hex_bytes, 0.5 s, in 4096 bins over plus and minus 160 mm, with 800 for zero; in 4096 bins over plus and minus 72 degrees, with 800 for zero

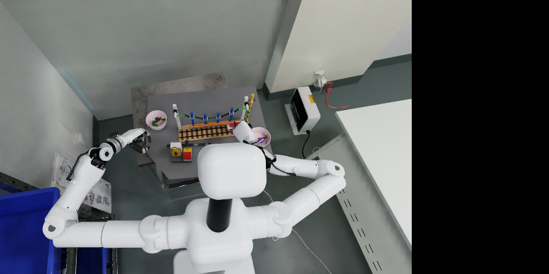R 158 1010 576, 1 92 39, -67 -28 68, 91, tips -40 97 193, -38 201 200, -50 121 152, -70 125 143, -91 131 136. L -281 921 472, 64 76 -3, 5 0 100, 19, tips 22 101 201, 22 157 213, 33 118 159, 55 122 155, 77 127 151. Camera 1124, -2 88 48, 100 2 0

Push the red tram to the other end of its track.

33B57B4DB7028EC8A200B800800800800800800800800800800800800800800800800800800800800800BF4800800800800800800800800800800800800800800800
